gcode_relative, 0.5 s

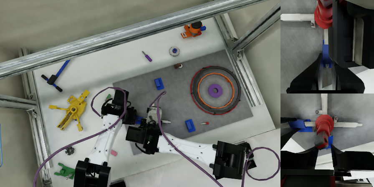R 201 33 28, 24 -11 -96, -39 -92 1, 43. L 297 77 30, -6 -17 -98, -92 40 -2, 17. Camera 233 70 956, 18 -5 -98, -28 -96 0

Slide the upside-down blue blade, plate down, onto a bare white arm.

T1 G91 G1 X1.3 Y-0.2 Z1.0 A0.1 B0.0 C0.0 S43.2
T2 G91 G1 X0.0 Y0.0 Z0.0 A0.0 B0.0 C0.0 S0.0
